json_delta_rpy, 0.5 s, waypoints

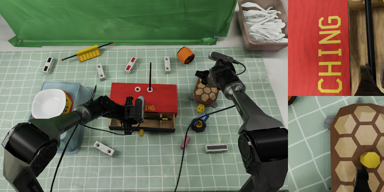R 451 -282 103, 40 -14 -91, -37 -93 -1, 38. L 315 4 35, 13 -57 -81, -98 2 -18, 17. Camera 6 -30 848, 45 2 -89, 2 -100 -2

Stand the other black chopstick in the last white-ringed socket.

{"right": {"position": {"x": 0.0, "y": -0.1, "z": 0.1}, "grip": 0.39}, "left": {"position": {"x": 2.5, "y": -2.6, "z": -2.6}, "rotation": {"roll": 0.0, "pitch": 0.0, "yaw": -0.1}, "grip": 0.00}}
